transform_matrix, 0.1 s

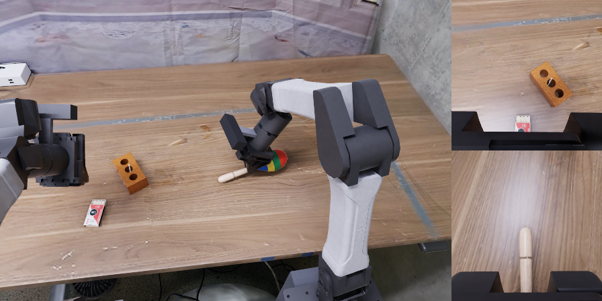R 339 -146 22, -10 51 -85, 99 16 -2, 13. L 286 250 141, 61 -12 -78, -17 -98 1, 32. Camera -128 2 699, 62 -11 -78, -16 -99 1
right matrix: -0.124 0.987 -0.103 0.339 0.844 0.160 0.512 -0.146 0.522 -0.024 -0.853 0.022; gripper: 0.013
left matrix: 0.772 -0.173 0.611 0.286 -0.129 -0.985 -0.116 0.250 0.622 0.010 -0.783 0.141; gripper: 0.032

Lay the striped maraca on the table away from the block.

right matrix: -0.113 0.992 -0.053 0.347 0.846 0.124 0.519 -0.146 0.521 0.014 -0.853 0.064; gripper: 0.000
left matrix: 0.773 -0.174 0.610 0.285 -0.130 -0.985 -0.116 0.249 0.621 0.011 -0.783 0.141
